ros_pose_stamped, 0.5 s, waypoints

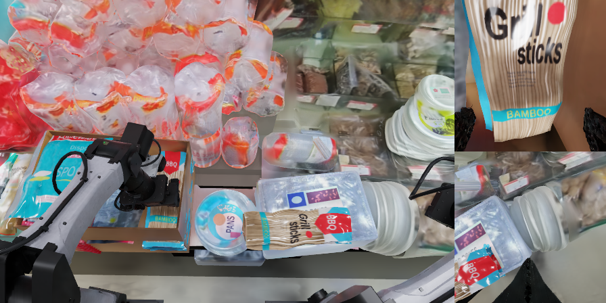R 198 -436 1013, 49 -10 -87, -41 -90 -12, 0. L 251 140 844, -3 -24 -97, 1 -97 24, 93. Camera -8 -20 1587, 48 -1 -88, 1 -100 1
right_pose: {position: {x: 0.1978, y: -0.4356, z: 1.0130}, orientation: {x: -0.941, y: 0.219, z: -0.257, w: 0.005}}
right_gripper: {position: 0.0000}
left_pose: {position: {x: 0.2507, y: 0.1397, z: 0.8439}, orientation: {x: 0.992, y: 0.003, z: -0.016, w: 0.121}}
left_gripper: {position: 0.0930}

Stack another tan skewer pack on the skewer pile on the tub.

right_pose: {position: {x: 0.1978, y: -0.4357, z: 1.0130}, orientation: {x: -0.941, y: 0.219, z: -0.256, w: 0.005}}
left_pose: {position: {x: 0.2510, y: 0.1383, z: 0.7971}, orientation: {x: 0.991, y: 0.002, z: -0.007, w: 0.130}}
left_gripper: {position: 0.0940}
